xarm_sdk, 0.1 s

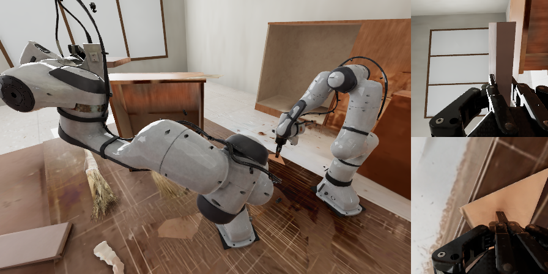R 381 -208 14, -6 5 -100, -74 66 7, 0. L 216 799 722, 99 -12 0, 0 0 -100, 21. Camera -522 578 823, 83 -21 -51, -25 -97 0
right.set_servo_cartesian([381.2, -208.1, 14.4, 175.8, -0.2, -131.8])
right.set_gripper_position(0)
left.set_servo_cartesian([215.7, 799.4, 722.0, -90.2, 0.0, -96.8])
left.set_gripper_position(200)

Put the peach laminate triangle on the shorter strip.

right.set_servo_cartesian([384.0, -208.6, 13.5, 175.9, -0.3, -131.8])
left.set_servo_cartesian([215.8, 799.4, 722.1, -90.3, 0.0, -96.8])
left.set_gripper_position(0)
